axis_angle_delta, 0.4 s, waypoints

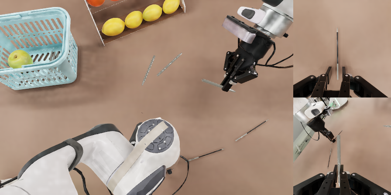R 362 -116 130, -59 49 -65, 81 38 -45, 8. L 140 53 14, 0 1 -100, 94 -33 0, 30. Camera 7 -2 851, 39 14 -91, 8 -99 -12

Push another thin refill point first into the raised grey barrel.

right position: 0.0 0.0 0.0; rotation: -0.65 0.57 -0.51 0.4; gripper: 0.0
left position: -0.1 0.1 0.0; rotation: -0.08 -0.20 -0.98 0.6; gripper: 0.1
